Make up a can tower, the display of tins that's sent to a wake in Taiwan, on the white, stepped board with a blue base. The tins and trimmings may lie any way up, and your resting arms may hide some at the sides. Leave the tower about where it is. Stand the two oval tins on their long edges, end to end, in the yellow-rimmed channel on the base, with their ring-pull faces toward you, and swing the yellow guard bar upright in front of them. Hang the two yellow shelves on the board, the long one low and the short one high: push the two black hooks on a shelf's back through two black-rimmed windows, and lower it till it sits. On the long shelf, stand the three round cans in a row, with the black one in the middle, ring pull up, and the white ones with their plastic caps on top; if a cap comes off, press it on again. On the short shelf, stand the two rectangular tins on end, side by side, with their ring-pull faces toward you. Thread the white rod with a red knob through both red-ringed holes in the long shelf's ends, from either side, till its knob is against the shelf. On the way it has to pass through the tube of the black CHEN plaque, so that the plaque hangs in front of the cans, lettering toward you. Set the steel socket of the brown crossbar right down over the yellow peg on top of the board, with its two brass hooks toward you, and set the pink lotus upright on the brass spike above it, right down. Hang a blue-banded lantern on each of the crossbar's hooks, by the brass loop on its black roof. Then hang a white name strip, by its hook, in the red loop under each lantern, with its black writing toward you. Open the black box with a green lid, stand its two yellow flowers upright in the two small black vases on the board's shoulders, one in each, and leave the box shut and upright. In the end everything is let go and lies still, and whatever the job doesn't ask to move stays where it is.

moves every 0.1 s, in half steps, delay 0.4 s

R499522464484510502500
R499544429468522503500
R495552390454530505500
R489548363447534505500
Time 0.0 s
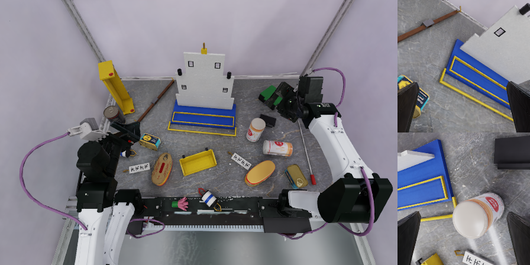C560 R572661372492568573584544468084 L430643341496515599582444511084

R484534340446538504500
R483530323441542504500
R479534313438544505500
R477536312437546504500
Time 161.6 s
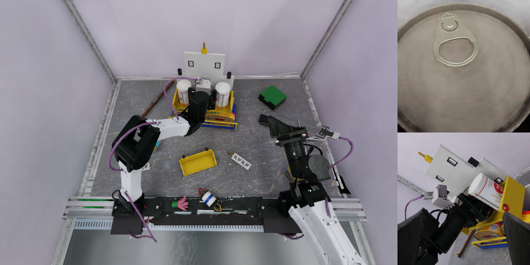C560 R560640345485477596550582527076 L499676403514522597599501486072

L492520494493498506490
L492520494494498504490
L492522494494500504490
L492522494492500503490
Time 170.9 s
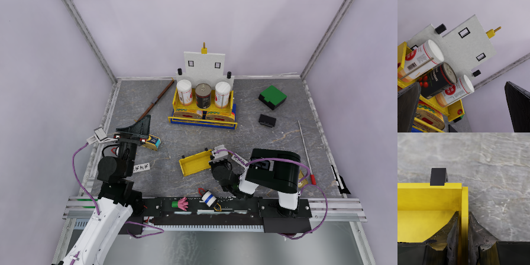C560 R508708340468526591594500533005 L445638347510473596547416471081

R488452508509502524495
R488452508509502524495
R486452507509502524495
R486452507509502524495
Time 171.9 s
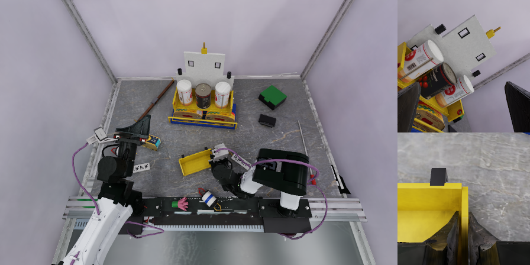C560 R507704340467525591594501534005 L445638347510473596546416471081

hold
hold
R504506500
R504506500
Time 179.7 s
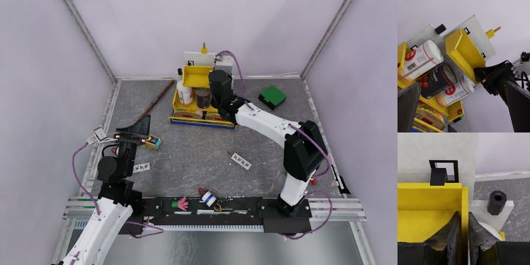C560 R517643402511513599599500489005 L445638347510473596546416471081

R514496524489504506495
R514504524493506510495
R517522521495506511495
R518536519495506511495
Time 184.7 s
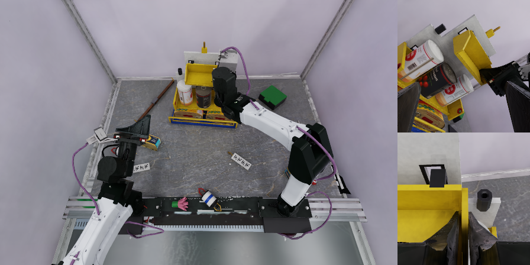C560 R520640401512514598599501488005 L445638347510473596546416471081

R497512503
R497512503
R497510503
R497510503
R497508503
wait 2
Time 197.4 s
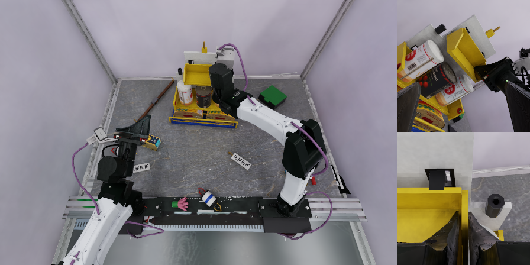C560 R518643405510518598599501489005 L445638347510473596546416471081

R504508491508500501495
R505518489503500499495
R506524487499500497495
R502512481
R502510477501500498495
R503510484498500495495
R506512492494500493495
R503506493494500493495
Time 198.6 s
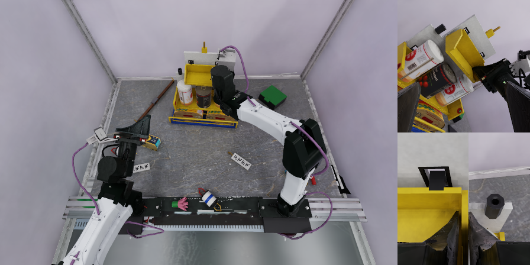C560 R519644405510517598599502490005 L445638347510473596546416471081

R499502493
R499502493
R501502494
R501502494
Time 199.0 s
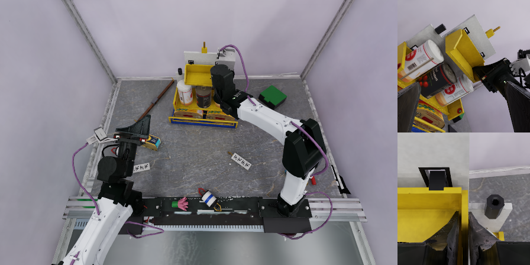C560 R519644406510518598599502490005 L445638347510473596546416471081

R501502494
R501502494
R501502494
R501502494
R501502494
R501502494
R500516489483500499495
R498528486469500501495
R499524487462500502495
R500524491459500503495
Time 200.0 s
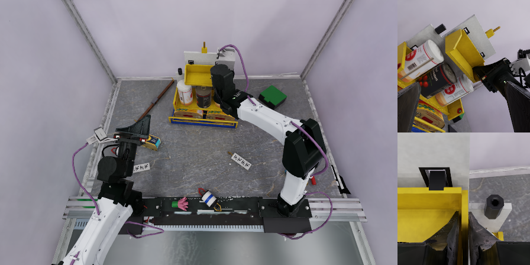C560 R519644405510518598600501490005 L445638347510473596546416471081

R499518497464498506495
R498510504468498508495
R494506508481498509495
R492500512492498512495
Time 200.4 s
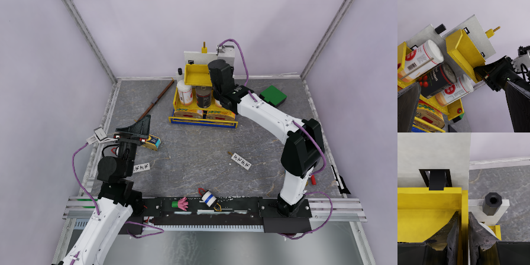C560 R519643405511527596599499489005 L445638347510473596546416471081

R490510508499498513495
R489516510501498513495
R489518510502498514495
R489522510502498514495
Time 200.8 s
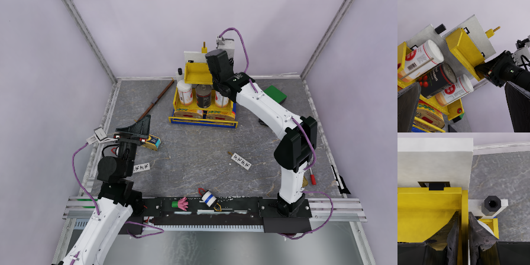C560 R519643406512539591599497489005 L445638347510473596546416471081

R488518508504498515495
R489506506506500516495
R491502505508500512495
R491498505509500513495
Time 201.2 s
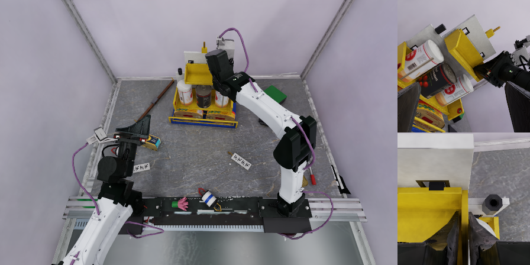C560 R519644406511540591599498489005 L445638347510473596546416471081

R498500504511500505495
R504502502512500497495
R504502502511500496495
R503502499507500499495
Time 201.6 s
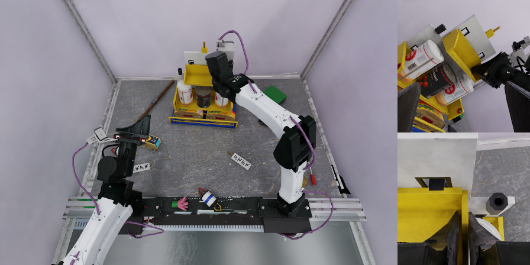C560 R519646406510540591599500489005 L445638347510473596546416471081

hold
hold
hold
hold
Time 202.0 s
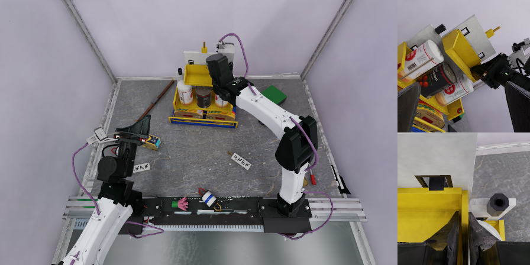C560 R519646406510536593599500489005 L445638347510473596546416471081

hold
hold
hold
hold
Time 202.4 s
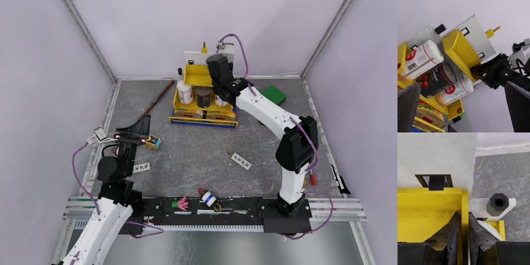C560 R519646406510535593599500489005 L445638347510473596546416471081

hold
hold
hold
R503504499498500499524
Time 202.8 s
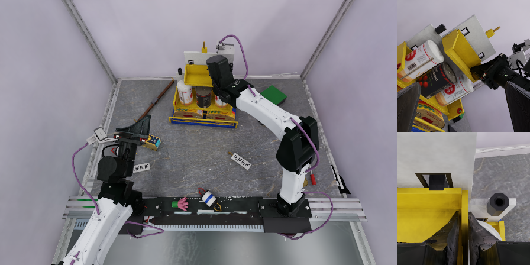C560 R519646406510534593599500489005 L445638347510473596546416471081

R505504498498502499524
R506488476496502500521
R503470455493502501500
R503458435485498500500
R504444423483494499500
R527454407471486500500
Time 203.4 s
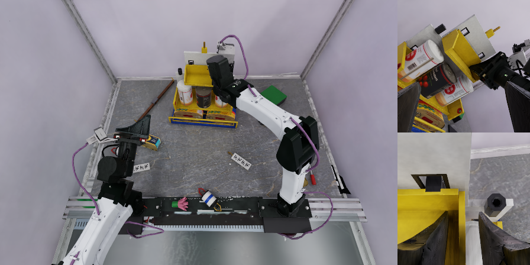C560 R519646406511534593599500488027 L445638347510473596546416471081

R556472396460480502500
R597490388457478498500
R633512380455480488500
R652540376455484484500
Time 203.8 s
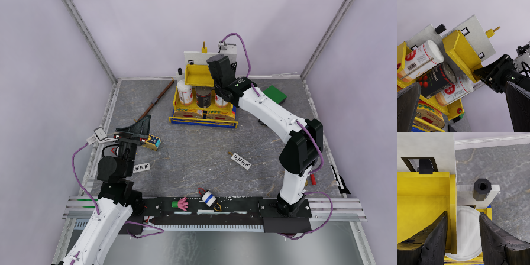C560 R521644400512540591599497488028 L445638347510473596546416471081

R623552378458480490500
R596570379459474495500
R587578379457474498500
R582580377458474501500
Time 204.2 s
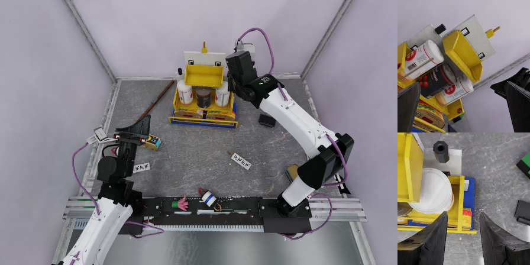C560 R536639386507553585600496494029 L445638347510473596546416471081

R576576374462472502500
R568580368461470504500
R563582366461468504500
R555582367460466506500
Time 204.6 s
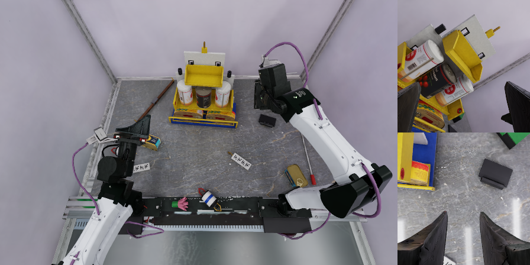C560 R558648368507566575600491499029 L445638347510473596546416471081

R550586365460464506500
R545586365460460506500
R543586366461458509500
R540584373461458509500
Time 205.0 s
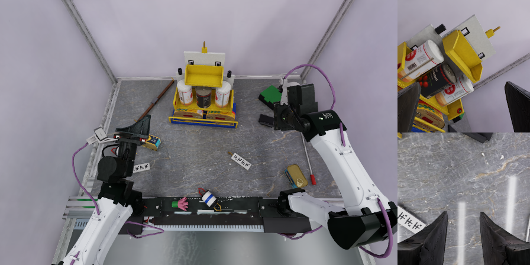C560 R574658349503577564599491506029 L445638347510473596546416471081

R537584379461460509500
R531584393460464511500
R527582405461468513500
R523572438467476509500
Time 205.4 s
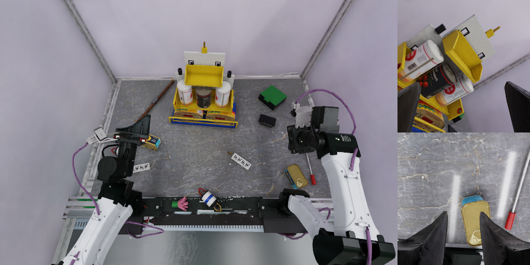C560 R588671329501586550599491513029 L445638347510473596546416471081

R524562467474482504500
R501554492484486506500
R489544506492490507500
R484528510499494508500
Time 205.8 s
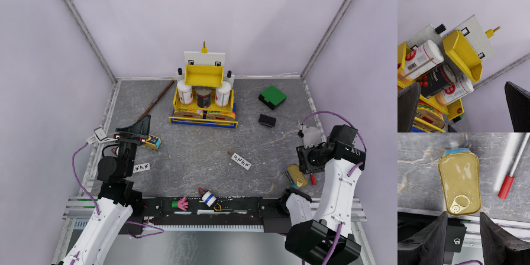C560 R598683312500594533598493520029 L445638347510473596546416471081

R484512510501496507500
R485504509500498509500
R484502506500498509500
R481502503500498511500
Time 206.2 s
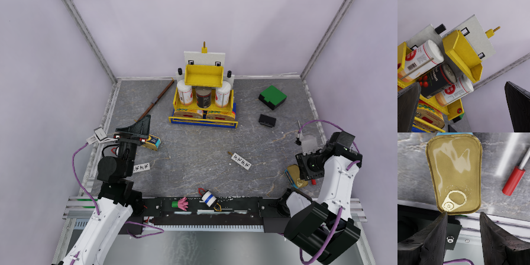C560 R600692308498597523597496526029 L445638347510473596546416471081

R479502502500498511500
R479502502498498510500
R482502501498498510500
R485502500498500510500
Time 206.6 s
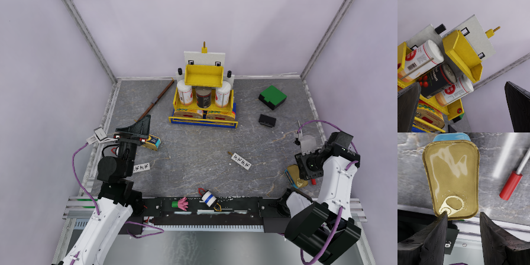C560 R601693309499597524596495526029 L445638347510473596546416471081

R490500498499502506500
R495498498
R498496499
hold
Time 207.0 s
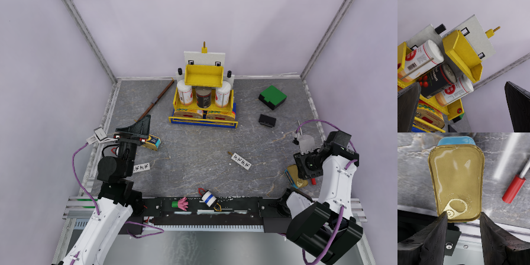C560 R599693310496597524596497528029 L445638347510473596546416471081

R502496501
R504496502
R504496502
R504498502
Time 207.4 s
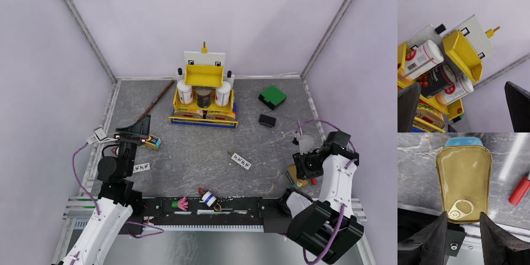C560 R598693310494597523596500527029 L445638347510473596546416471081

hold
hold
hold
hold
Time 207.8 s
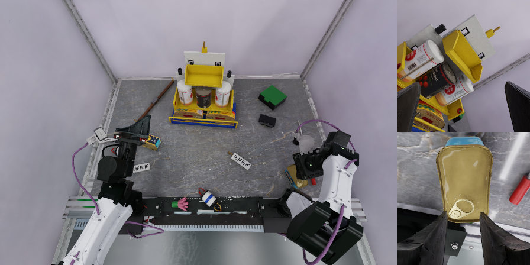C560 R598693310494597523596500527029 L445638347510473596546416471081

R503506508504494500540
R502516514508488501540
R503524517508488501540
R502532516507490503517
R501542518505498502512
R501548522504502502500
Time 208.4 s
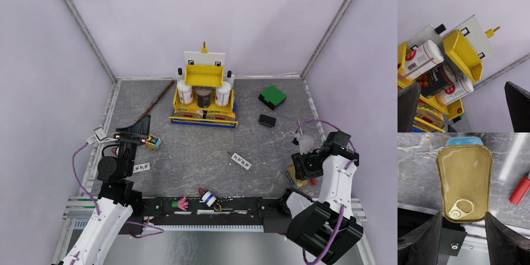C560 R598693310494597524596499528053 L445638347510473596546416471081

R504558526505504498500
R505566528503504497500
R503568523
R504566521501502494500
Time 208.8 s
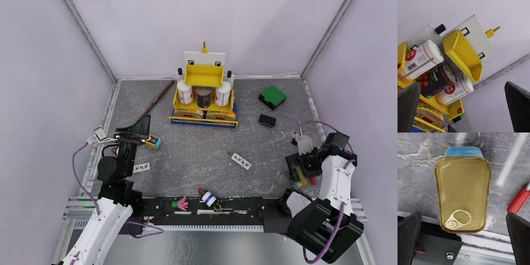C560 R598697312492596526595499530083 L445638347510473596546416471081

R501554512500502496500
R497546501496500498500
R501530498
R502520496
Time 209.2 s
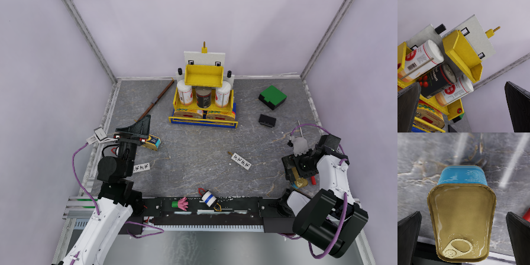C560 R597705314491596526596501529083 L445638347510473596546416471081

R503514499
R502512496
R501512494
R499512493
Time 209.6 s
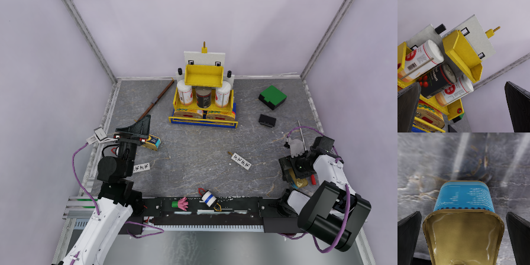C560 R597711314491596525596501530083 L445638347510473596546416471081

R499512493
R500508496
R501504498
R501504498
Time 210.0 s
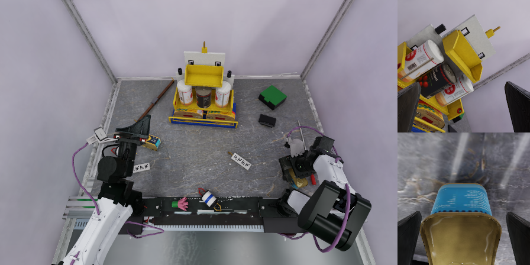C560 R597711315491596525596501529083 L445638347510473596546416471081

R501504498
R499504497
R499504497
R499504497
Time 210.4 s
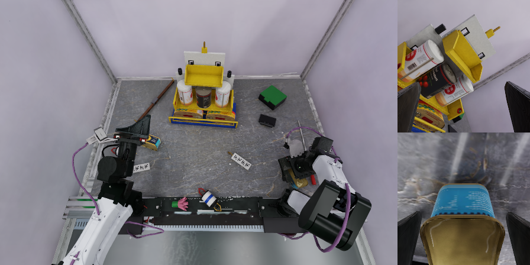C560 R597712315492597525596500529083 L445638347510473596546416471081

R499504497
R499504497
R499504497
R499504497
R498504495497500501460
R497504492496500500460
R493486486495498502460
R490466482494498504460
R490454482494498504460
R494440489497498503460
R504440506503498497490
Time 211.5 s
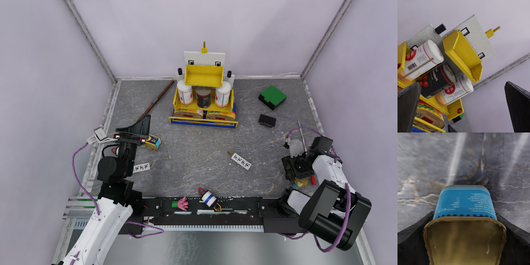C560 R597712315493597525596500529053 L445638347510473596546416471081

R512446523509498495490
R511460520509500495490
R508466517506498496490
R509468515506498496490
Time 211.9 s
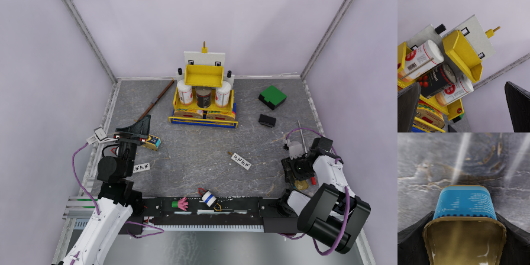C560 R595709311490597520596504529053 L445638347510473596546416471081

R509468515506498496490
R510468518508500497490
R510468518508498497490
R510472518508498497490
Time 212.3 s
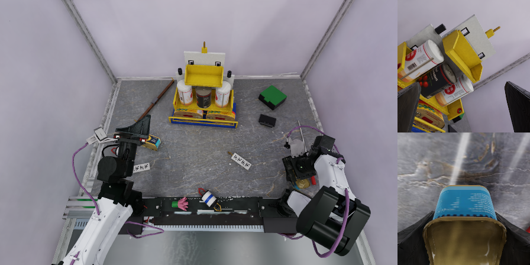C560 R596707312491597521596503529053 L445638347510473596546416471081

R505482509
R500494500
hold
hold
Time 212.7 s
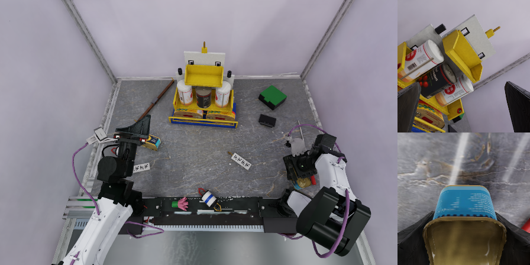C560 R596705313492597522596501529053 L445638347510473596546416471081

hold
hold
hold
hold
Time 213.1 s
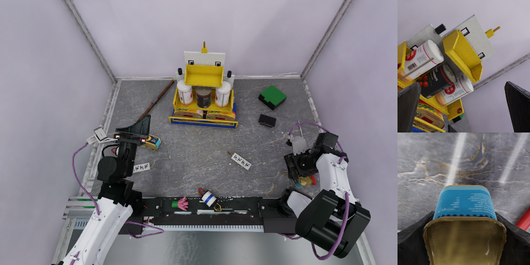C560 R597703314492597523595500530053 L445638347510473596546416471081

hold
R475484522510510507490
R451466540519520511490
R440436570534526507490
R436412594547530503490
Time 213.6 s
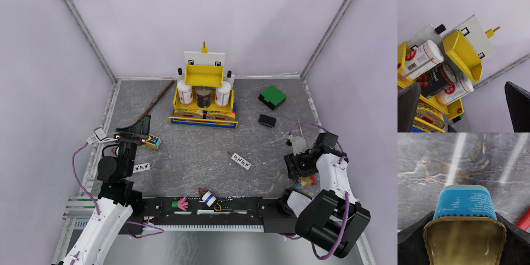C560 R597703314492597523595501531053 L445638347510473596546416471081

R427390608554532502490
R422376616557534504490
R414370617557534506490
R411364620558534507490
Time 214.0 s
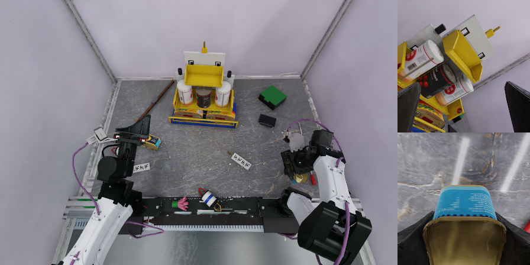C560 R590699319491594533596500527053 L445638347510473596546416471081

R411360620559534509490
R409356619561534510490
R409350619563534511490
R409342619565532512490
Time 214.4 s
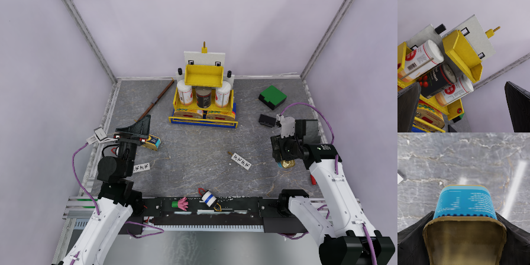C560 R575682333490584554597496524053 L445638347510473596546416471081

R407336618567530512490
R407332618568530515490
R404328615570530516490
R403324612571530517490
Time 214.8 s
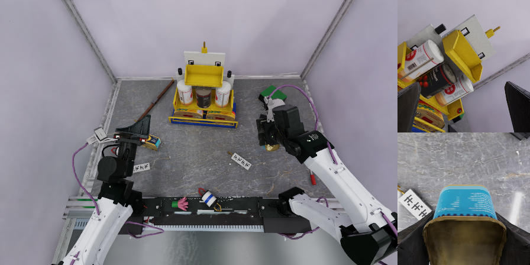C560 R558665346491571570598493519053 L445638347510473596546416471081

R407320609574528516490
R408318608576528517490
R415324600577526519490
R421330594576526521490
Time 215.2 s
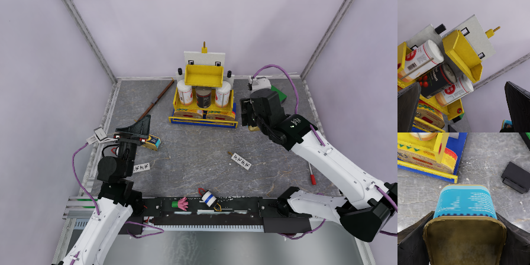C560 R542647360493552585599491514053 L445638347510473596546416471081

R433350580571524523490
R445362568568522524490
R458378554564520524490
R467390544561518525490
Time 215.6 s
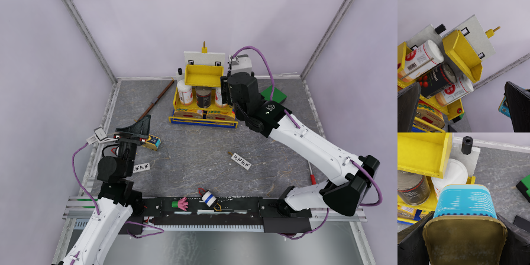C560 R525629375496528596599490507053 L445638347510473596546416471081

R479406541557518524490
R492420538555518525490
R494436532551514523490
R496446529550510520490
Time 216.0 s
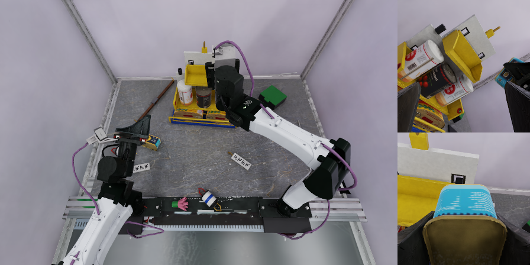C560 R515620387500504600600490500053 L445638347510473596546416471081

R496466523545506518490
R501484522538506513490
R502504521531504509490
R500520520524504506490
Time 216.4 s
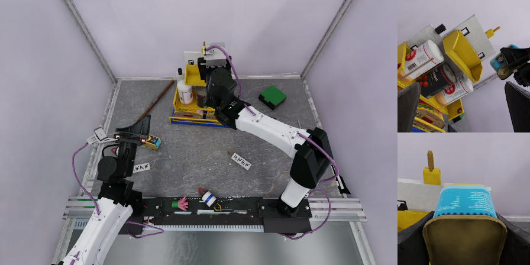C560 R510616395504486599600493495053 L445638347510473596546416471081

R502528521513504506490
R505530524505504509490
R507514514504502511490
R508498506506500511490
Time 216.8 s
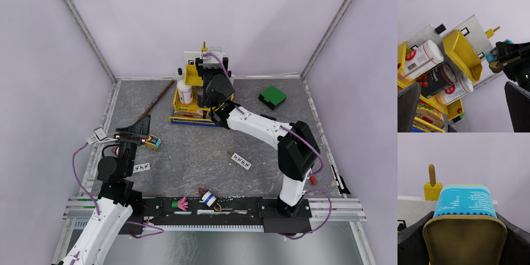C560 R509618400508474596599495491053 L445638347510473596546416471081

R505484498508500512490
R502482495508498512490
R502482495508498512490
R502482495508498512490
